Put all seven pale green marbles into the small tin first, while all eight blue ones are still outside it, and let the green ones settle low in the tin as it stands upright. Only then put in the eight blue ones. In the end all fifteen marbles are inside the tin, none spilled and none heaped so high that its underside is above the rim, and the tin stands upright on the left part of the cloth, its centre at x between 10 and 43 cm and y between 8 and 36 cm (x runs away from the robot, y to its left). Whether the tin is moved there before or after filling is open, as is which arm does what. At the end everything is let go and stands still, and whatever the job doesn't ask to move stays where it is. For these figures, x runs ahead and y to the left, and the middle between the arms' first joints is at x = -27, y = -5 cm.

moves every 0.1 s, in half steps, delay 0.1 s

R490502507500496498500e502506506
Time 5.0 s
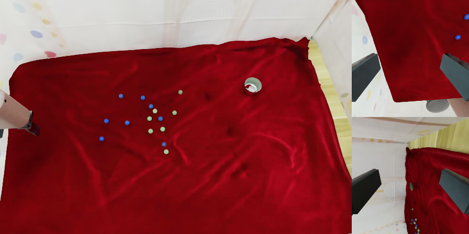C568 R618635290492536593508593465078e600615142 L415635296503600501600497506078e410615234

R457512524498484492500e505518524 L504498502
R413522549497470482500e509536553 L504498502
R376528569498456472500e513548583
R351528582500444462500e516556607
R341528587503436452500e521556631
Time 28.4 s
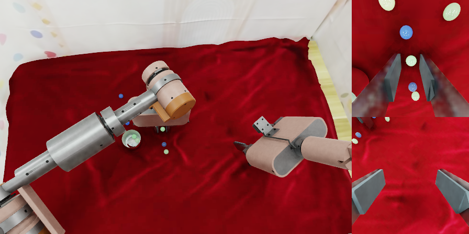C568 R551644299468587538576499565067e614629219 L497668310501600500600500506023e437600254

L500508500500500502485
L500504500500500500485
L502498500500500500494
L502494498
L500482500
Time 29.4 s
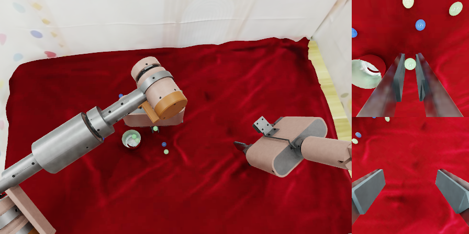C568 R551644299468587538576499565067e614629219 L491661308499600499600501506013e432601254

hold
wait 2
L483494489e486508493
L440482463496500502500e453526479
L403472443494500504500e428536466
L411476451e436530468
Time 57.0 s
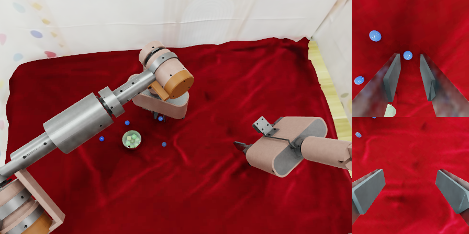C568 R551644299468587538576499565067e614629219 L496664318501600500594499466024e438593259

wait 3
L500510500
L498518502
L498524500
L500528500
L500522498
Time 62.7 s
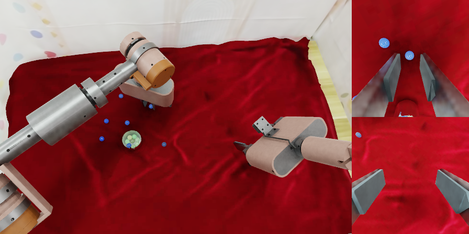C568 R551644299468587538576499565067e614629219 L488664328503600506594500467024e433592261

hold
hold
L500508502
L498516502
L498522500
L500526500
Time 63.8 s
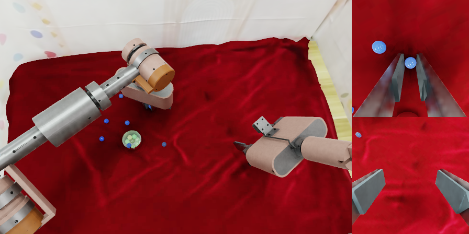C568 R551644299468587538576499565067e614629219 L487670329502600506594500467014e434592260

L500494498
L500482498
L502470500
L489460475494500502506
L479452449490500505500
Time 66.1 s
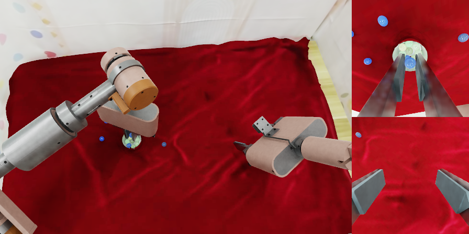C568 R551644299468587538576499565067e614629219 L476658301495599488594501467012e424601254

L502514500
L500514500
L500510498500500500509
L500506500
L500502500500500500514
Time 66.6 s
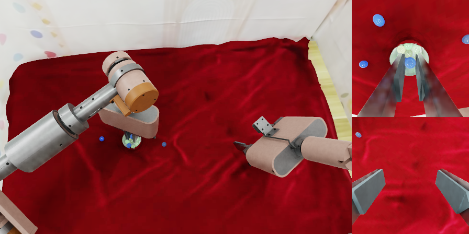C568 R551644299468587538576499565067e614629219 L477661301495599488594501467012e424601253

L500500500500500500506
L491482514500500500504
L482466529
L487474523
L495490510
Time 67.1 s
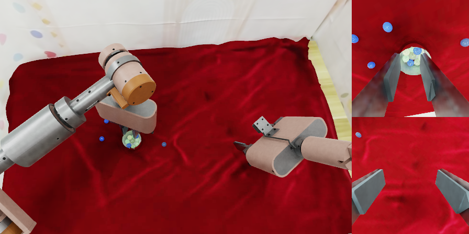C568 R551644299468587538576499565067e614629219 L475658305495599489594501467024e423600255

hold
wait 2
L493510520508500496500e488504495
L479528555521500491500e469512488
L472530565523500491500e465512486
L482516533510500495500e480506493
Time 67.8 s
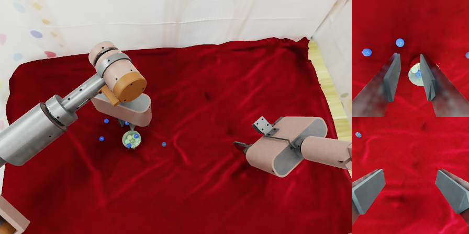C568 R551644299468587538576499565067e614629219 L472660312498600497594501466024e420600254

L494504508
hold
hold
hold
L502510500
L502518500
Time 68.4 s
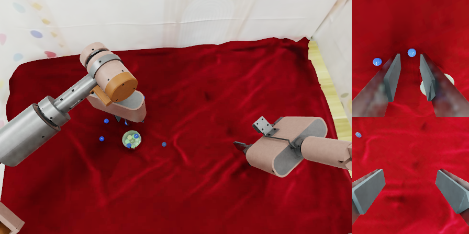C568 R551644299468587538576499565067e614629219 L470662315500600500594500466024e417601253

L502522500
L500522500
L500524502
L500528500
L500518500
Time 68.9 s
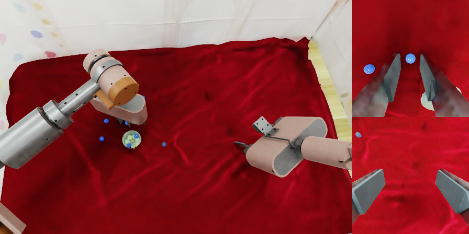C568 R551644299468587538576499565067e614629219 L471667315500600500594499467024e418602253

L500512500
L500510500
L498506500502500502484
L500504500500500502484
L500498500500500500494
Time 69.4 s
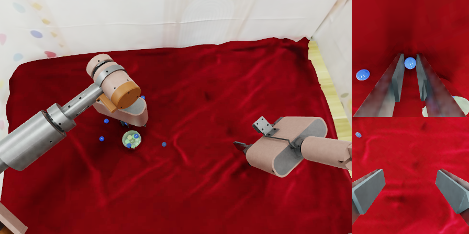C568 R551644299468587538576499565067e614629219 L471670315500600500594500466014e418602252

L498496500
L500482500
L500470500
L502454494500500500506
L505442486
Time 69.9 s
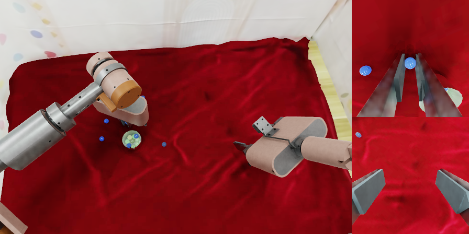C568 R551644299468587538576499565067e614629219 L471666314500600500594500466012e418602252

L505462490
L500488498
hold
hold
hold
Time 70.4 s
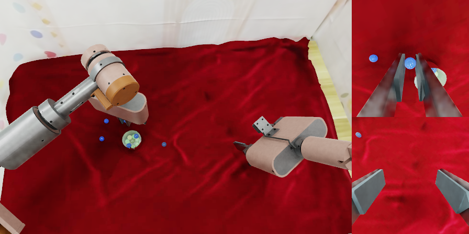C568 R551644299468587538576499565067e614629219 L472660313500600500594500466012e418602253

hold
L507496478e503512490
L520486437e506532472
L522484425e506536466
L514492457e505520482
L505498488
hold
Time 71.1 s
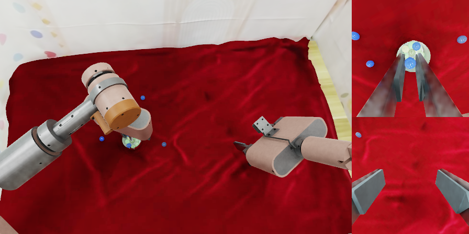C568 R551644299468587538576499565067e614629219 L475657302501600500594499466012e418607248

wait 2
L500508500
L500516500
L500512498
L500512498
L500514500
L500512500
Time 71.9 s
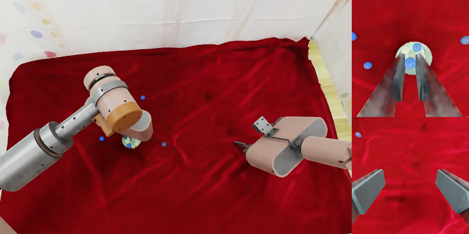C568 R551644299468587538576499565067e614629219 L475660302500600500594500467012e418607247

L500510498498500502509
L500508500
L500504500500500500514
L500498500500500500506
L488480507500500500504
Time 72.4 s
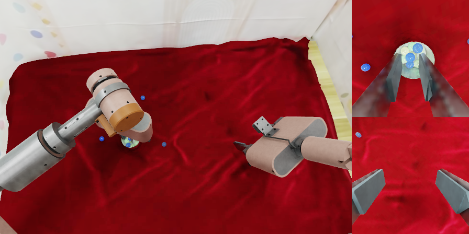C568 R551644299468587538576499565067e614629219 L474662302499600499594500467021e418607247

L477466513
L485474511
L494492506
hold
hold
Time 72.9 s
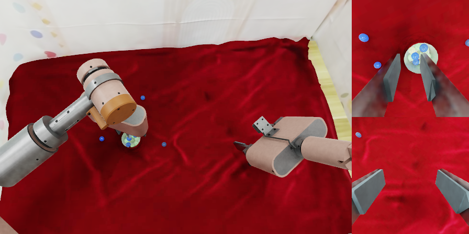C568 R551644299468587538576499565067e614629219 L472658304500600500594500467024e416606248

hold
L481508517e492498500
L437524553e478496501
L398538574e466494500
L406532563502496500500e468494498
L452514529e482498497
L486504507
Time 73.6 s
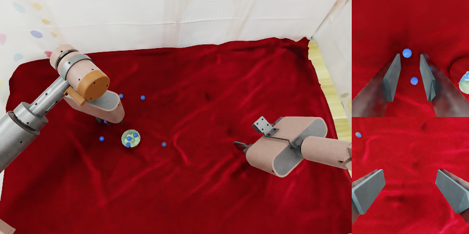C568 R551644299468587538576499565067e614629219 L455664315499600500594501467024e411605248

hold
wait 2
L502508500
L502516502
L502524502
L500528500
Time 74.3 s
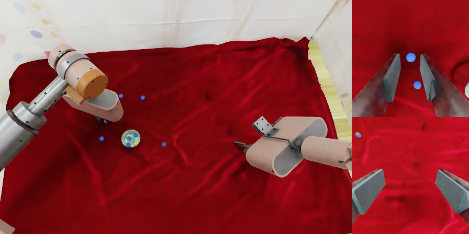C568 R551644299468587538576499565067e614629219 L455665316500600500594500467024e411605248

L500524498
L500516498
L498508500500500500484
L500502500500500500484
L500498500500500500494
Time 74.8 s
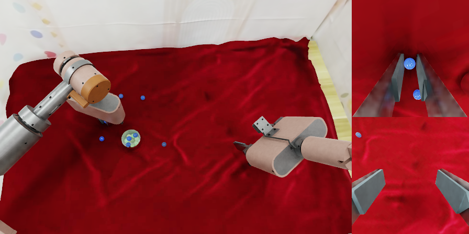C568 R551644299468587538576499565067e614629219 L455670316500600500594500467014e412606247

L500496500
L498482500
L500470500
L523458483
L546450468
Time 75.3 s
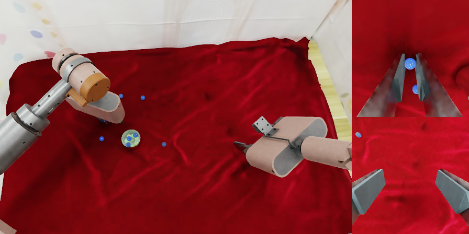C568 R551644299468587538576499565067e614629219 L456666316499600500594501467012e412605248

L533470478
L512490493
Le494494504
hold
hold
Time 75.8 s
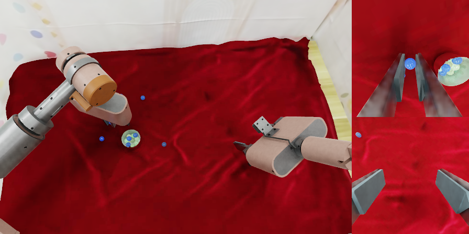C568 R551644299468587538576499565067e614629219 L461661312500600500594500467012e414606248

hold
hold
L535492476e514504499
L598474431e544512494
L615466420e554514495
L567480452e532508496
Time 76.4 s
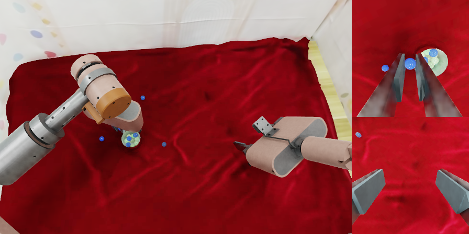C568 R551644299468587538576499565067e614629219 L473657304500600501595500468012e417606248

L519494487
hold
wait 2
L498512500
L498522500
L498518500
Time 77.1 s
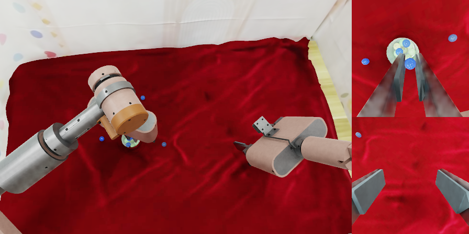C568 R551644299468587538576499565067e614629219 L478657300500600500594500467012e421608247

L498516500
L500520500
L498520500
L498512500
L500508500
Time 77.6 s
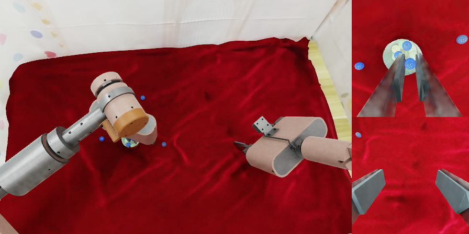C568 R551644299468587538576499565067e614629219 L477661300500600500594500467012e420609246

L500504500500500500506
L500500500500500500506
L474482503500500500509
L448464505500500500507
L460474506
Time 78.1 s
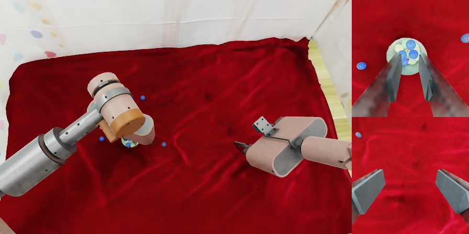C568 R551644299468587538576499565067e614629219 L474660300500600500594500466022e419609246

L488492505
L500500502
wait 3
L482506503e495508490
L437522509e486528465
L399536508e479542445
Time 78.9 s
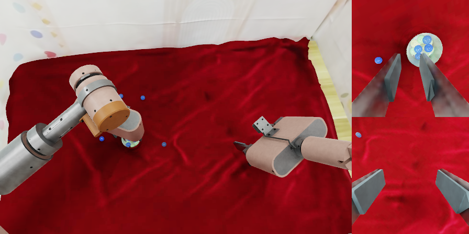C568 R551644299468587538576499565067e614629219 L468658302500600501594500465023e415609245

L406536501e481536449
L454518497e489518473
L490506497
hold
hold
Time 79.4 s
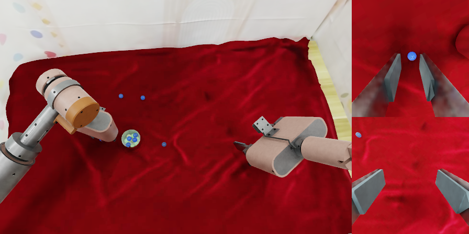C568 R551644299468587538576499565067e614629219 L453664303499600500594501467023e411615237

hold
L500508500
L502518500
L502526500
L500530498
L498522498
L498516498
